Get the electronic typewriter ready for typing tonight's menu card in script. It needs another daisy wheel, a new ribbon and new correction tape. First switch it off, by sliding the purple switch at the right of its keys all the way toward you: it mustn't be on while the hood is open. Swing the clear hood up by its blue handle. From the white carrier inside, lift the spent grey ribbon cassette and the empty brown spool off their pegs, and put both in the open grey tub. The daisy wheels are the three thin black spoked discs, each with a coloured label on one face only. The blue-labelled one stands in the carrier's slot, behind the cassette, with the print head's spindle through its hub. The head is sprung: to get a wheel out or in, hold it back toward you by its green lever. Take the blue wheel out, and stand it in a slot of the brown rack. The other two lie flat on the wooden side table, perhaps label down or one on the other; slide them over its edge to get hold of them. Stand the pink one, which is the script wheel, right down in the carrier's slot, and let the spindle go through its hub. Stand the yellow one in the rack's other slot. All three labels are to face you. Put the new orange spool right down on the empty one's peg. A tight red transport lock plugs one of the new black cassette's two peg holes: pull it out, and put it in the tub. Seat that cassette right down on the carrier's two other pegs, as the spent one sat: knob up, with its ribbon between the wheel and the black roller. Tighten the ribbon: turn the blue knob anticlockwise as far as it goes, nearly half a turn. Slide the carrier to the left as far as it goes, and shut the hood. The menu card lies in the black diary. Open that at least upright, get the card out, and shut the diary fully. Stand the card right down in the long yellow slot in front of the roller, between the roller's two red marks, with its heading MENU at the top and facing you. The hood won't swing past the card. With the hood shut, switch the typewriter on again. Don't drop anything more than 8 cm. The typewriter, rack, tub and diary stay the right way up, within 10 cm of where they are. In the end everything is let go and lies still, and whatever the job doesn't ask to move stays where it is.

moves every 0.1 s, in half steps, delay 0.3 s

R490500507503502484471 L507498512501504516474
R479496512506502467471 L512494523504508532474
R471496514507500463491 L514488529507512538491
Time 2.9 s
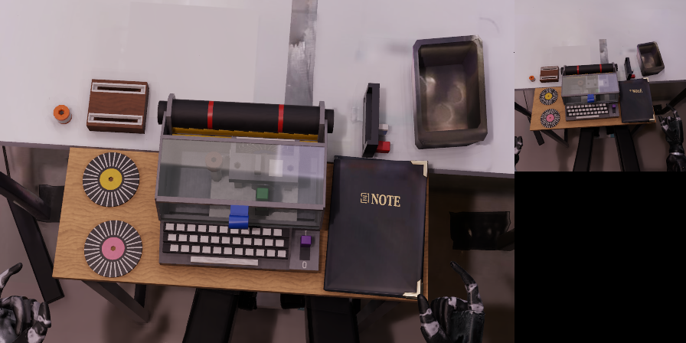C573 R554781290464434566567530568065e540804190 L415775293570451551448514585060e426807192

R473496514507500461500 L516486529507514540500e416494528
R473498514507500461500e529502508 L516486529507514540500e412490531
R473498512509500461500e531502508 L514488529505512542500
R475500512509500461500 L516488529507512542500
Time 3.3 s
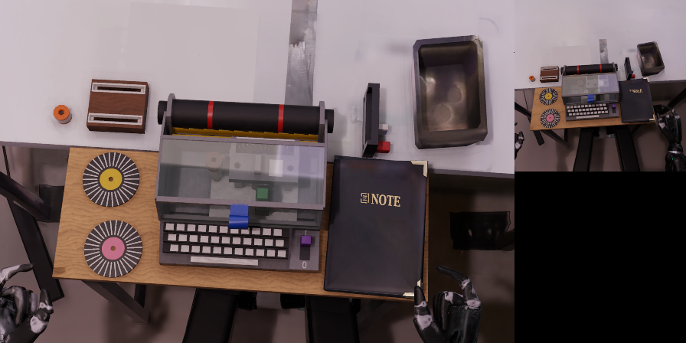C573 R552781292450442565574510566036e542804191 L417775297582467546452502588035e418807195

R475500512509500461500 L516486529507514540500
R475500512509502461500 L516486531507514540500
R475500512509502463500 L516484531507512540500
R475500512509500463500 L516484531505512540500e429472549
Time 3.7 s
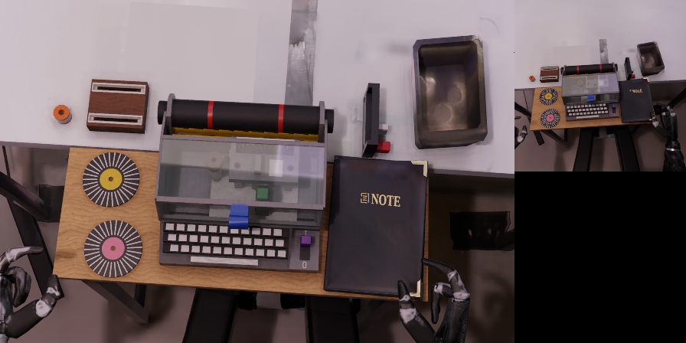C573 R548782295436454562574485566036e545805193 L419775303591490539460488591035e405805201

R475500512509500463500 L516486529505514540500e430468551
R477500512511502461500 L514488529505512542500
R475502512511502463500 L514486531505512540500
R475502510511500463500 L516484531505514538500
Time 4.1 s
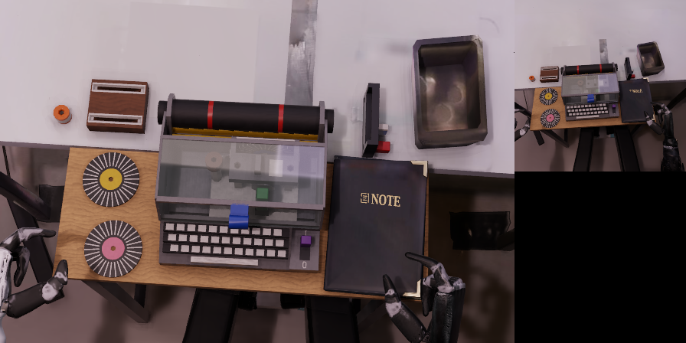C573 R544783297426470561568462563036e548805195 L423773308594514532472477593035e394801210

R475502510511500463500e539498513 L514482531505512540500
R479504510511500463500e549498514 L514482531505512540500
R479508510511500459500 L516482531505512540500
R479508510511500461500 L514482531505512540500
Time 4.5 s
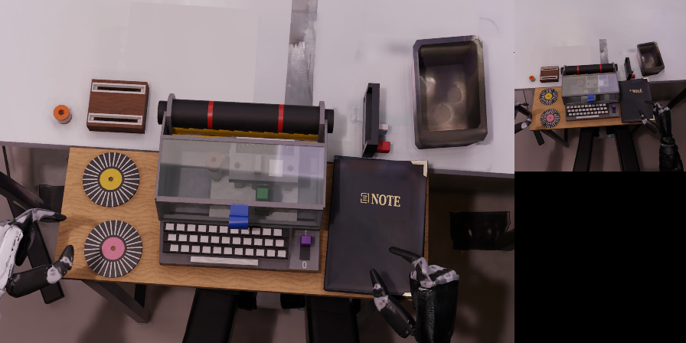C573 R541783300422485560556441558036e551805198 L426772314589538525486470595035e384794220

R477504510513500463500 L514480529505512540500
R477504510513500463500e546494519 L514480529505510540500
R477506508513500463500e554492520 L516478529505510540500e493466565
R479508508513498459500 L516478529505510540500e501468566
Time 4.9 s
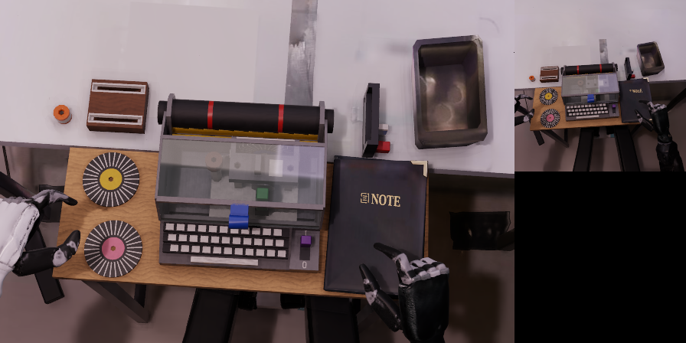C573 R538784302421504561537424553036e557805201 L430771319578560518503468595035e378787231

R481510507513500461500 L518474531505510538500
R481508507513500463500 L520476529505510538500
R479508508513500463500e530494520 L516472529505510540500e509462568
R479506508513500463500e534492522 L516474527505510540500e519470567
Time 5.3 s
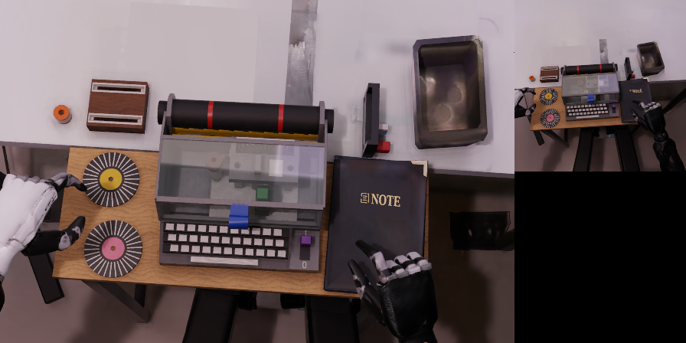C573 R534785304424520562514412545036e564804204 L433770324559579514518471594035e376780242

R481506507515498463500 L522470526505510536500
R482506507515498463500 L519476517503506520500
R481508507513500463500 L511480509507504508500e524508520
R480508505513500463500 L502490504e529524506
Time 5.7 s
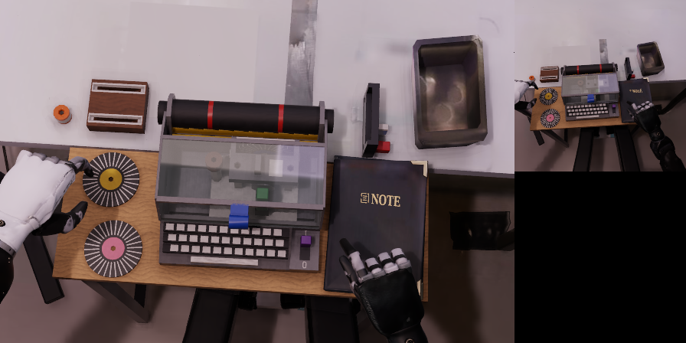C573 R531787306432533565490408538036e567803207 L436769329536593511530478593035e377775253

R480508505515500465500 L506496500
R482510507515500465500 L504496500
R480510505513500463500 L500496500
R482510505515500463500 L500496500e524522504
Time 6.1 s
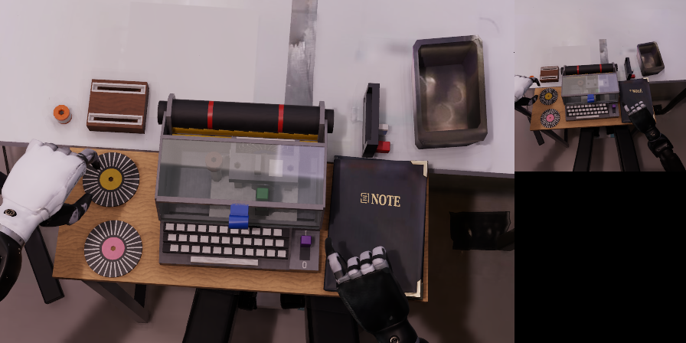C573 R527788307443544569466411529036e570803211 L438767330533593512533477592035e380774257

R482508505515500465500 Le528526504
R484508507515500465500 L506498500
R484508507515498465500
R486508507515498465500
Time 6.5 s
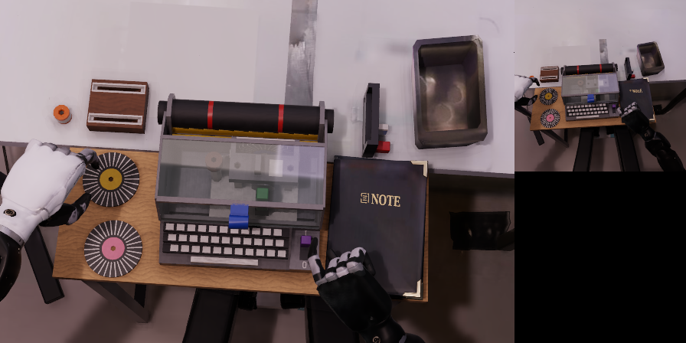C573 R524789308456551574443420521036e571802214 L438765330533593513533476591035e382776257

R488510507513500465500
R492506505508500477500 Le518514503
R492504503508500479500 Le518514503
R492508505512500473500
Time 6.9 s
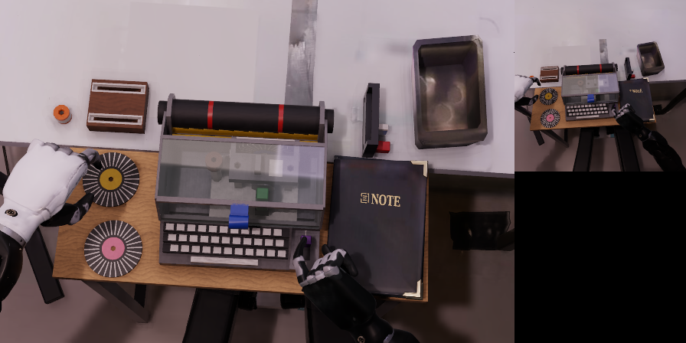C573 R521790309470552580425436514036e572802217 L438766330533594512533476591035e384778257

R492506503510498477500
R492504503510498475500e520490521
R494508504514500467500e526486526
R494502502510498477500
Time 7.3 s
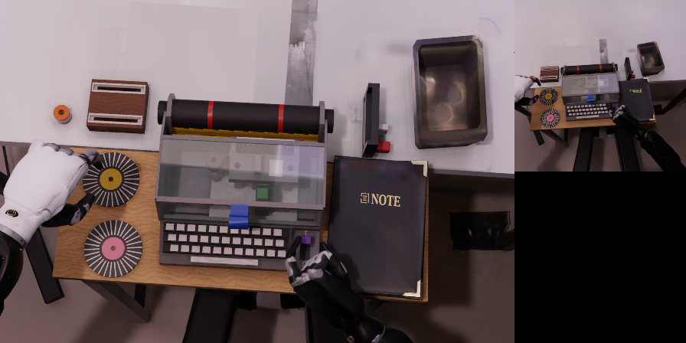C573 R519791310477551583416447510036e574801219 L438766330533593512533476591035e385779257

R498496502504498494500
R500496502
hold
hold
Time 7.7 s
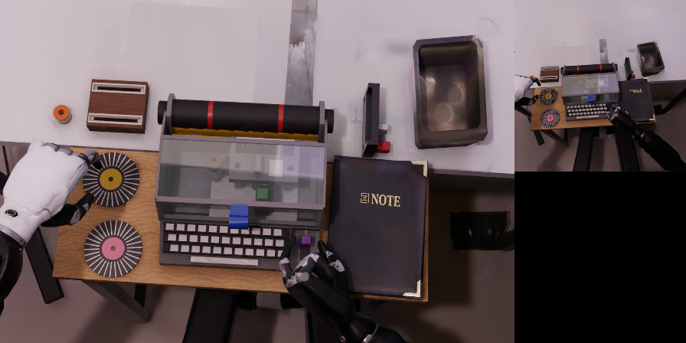C573 R518792311485550585409459508036e576800222 L438766330533594512533476591035e386779257

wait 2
R496510504
R496520506
R495522508
R492512505
R494508502e509494513
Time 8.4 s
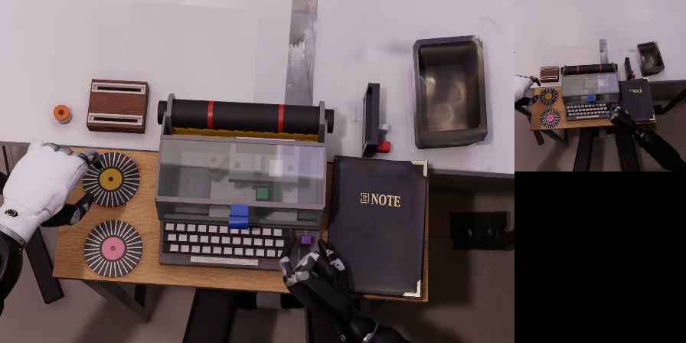C573 R518794311485550586409460508036e576800223 L438766330533594513533476591035e386779257

R494510504e511492515
R499514508
R503514508
R498514506
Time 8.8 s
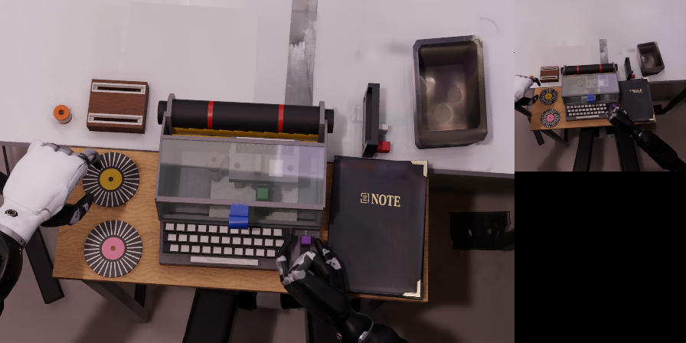C573 R516796312484549586409459507036e576799224 L438766330533594513533476591035e386779257

R496510502
R496502500e507496510
R496500498e509494507
R496500498
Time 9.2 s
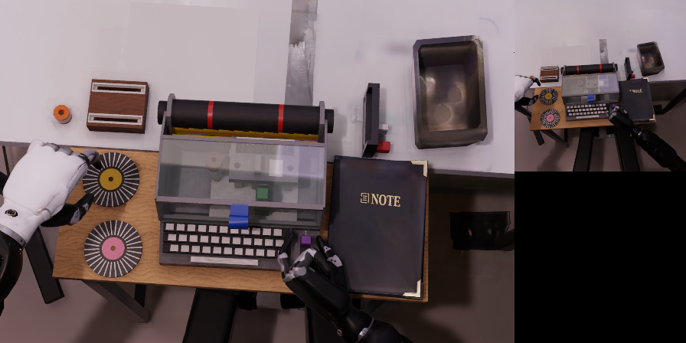C573 R517799313486550586409460508036e577799225 L438766330533594513533476591035e386779257

hold
hold
hold
R498500500500500500464
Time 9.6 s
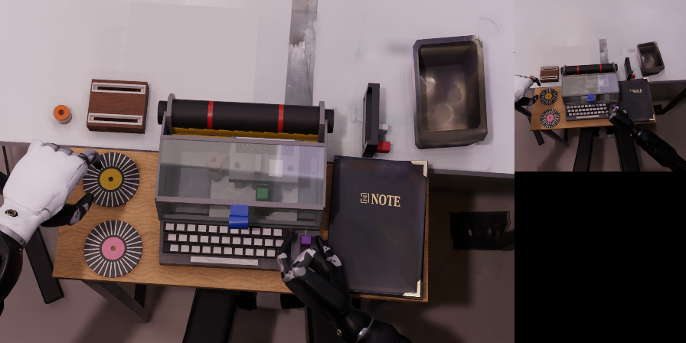C573 R517799313485549586409460507036e578798226 L438766330533594513533476591035e386779257

R498500500500500500464
R498498500502500500487
R498498500502500500487
R498498500500500500487
R498498500
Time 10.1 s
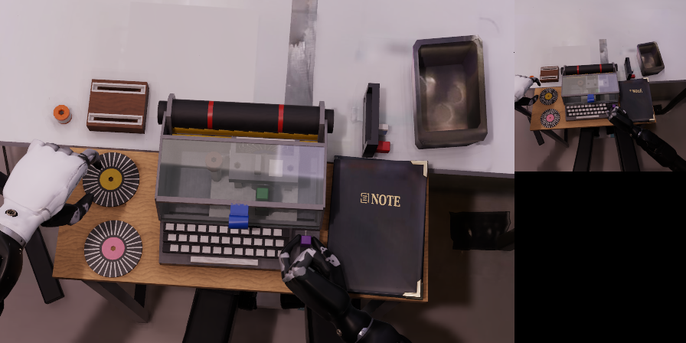C573 R517799313486550586409460508018e578799226 L438766330533594513533476591035e386779257

hold
R497500490
R497500482
R496500478
R497502482
R497500482e516494497
R499500480e518492499
R496502478
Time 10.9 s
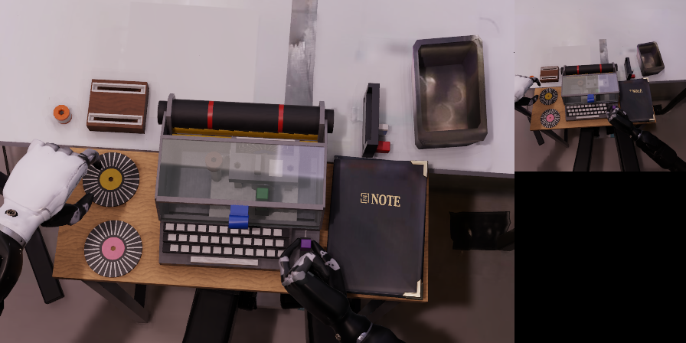C573 R517799311487549586409460508018e578799224 L438766330533594513533476591035e386779257

R497502482
R499502486
R497502490
R497502492
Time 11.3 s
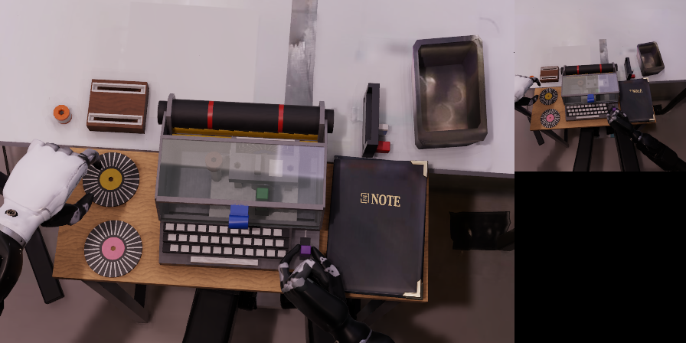C573 R517799309487549586409460509018e580798224 L438766330533594513533476591035e386779257

R497502492
R497502492
R497502492
R497500492
R497500492
R497500492
R497502492
R497500492
R497500492
R497500492
R497500492500498500538
R497502492500498500538
R498502494500498500523
R508502505500502500506
R507498508
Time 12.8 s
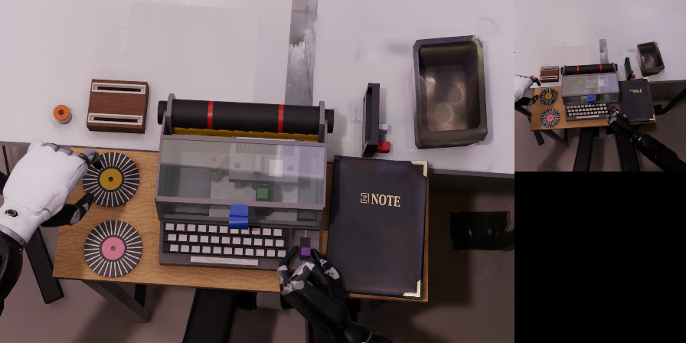C573 R515799307485550586409460507041e580798223 L438766330533594513533476591035e386779257

R504498506
hold
R502480496
R501458488
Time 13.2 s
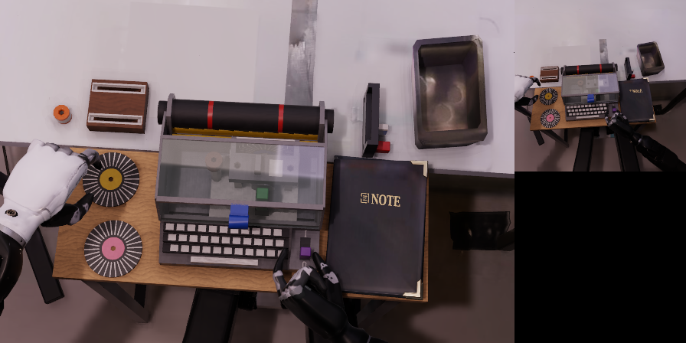C573 R516799307485549586409460507043e580798223 L438766330533594513533476591035e386779257

R487442485504500494500
R473442486507500487500
R443438490515500481500
R419438492518500475500e460500581
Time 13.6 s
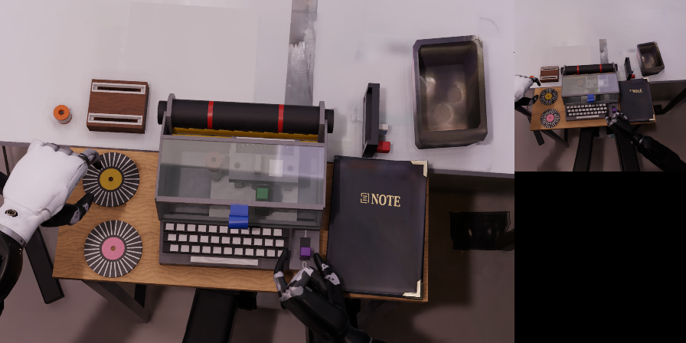C573 R515793305487550585408462508044e580798224 L438766330533594513533476591035e386779257

R410440497518500479500e453496596
R416440502523498480500
R432450503519498485500
R440462508517500485500e458482577
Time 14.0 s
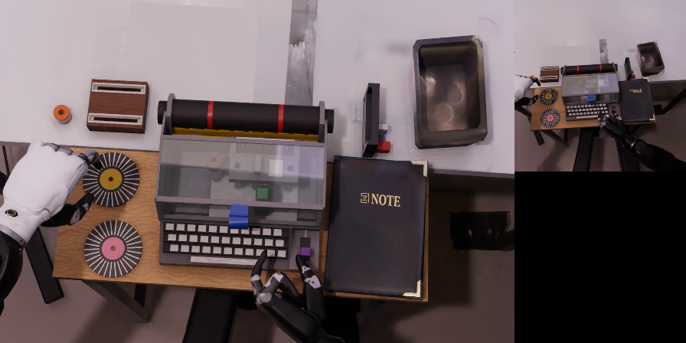C573 R503784303497544590403479507044e575797233 L438766330533594513533476591035e386779257

R447472518521502480500e472456608
R465476517517500485500
R486486525510498493500
R500498530e509468543
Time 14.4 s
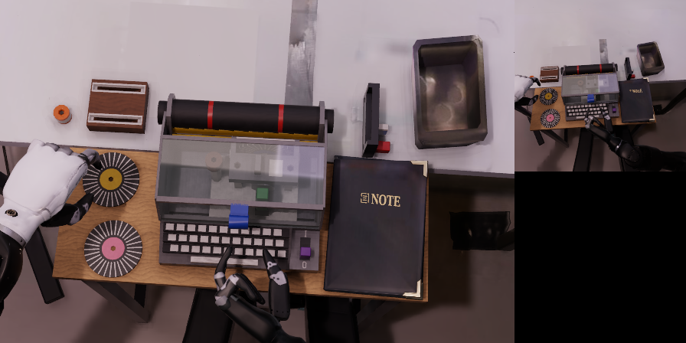C573 R492778304504533594401491507044e569795247 L438766330533594513533476591035e386779257

R502506530e513464545
R506498524
R503500520
R501504516e506472532
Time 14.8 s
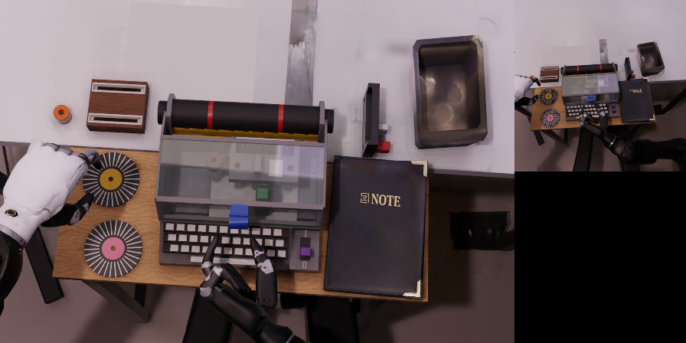C573 R490777308503530595400493506044e568789257 L438766330533594513533476591035e386779257

R501504516e507466538
R503498520
R503498520
R503504516e502470530
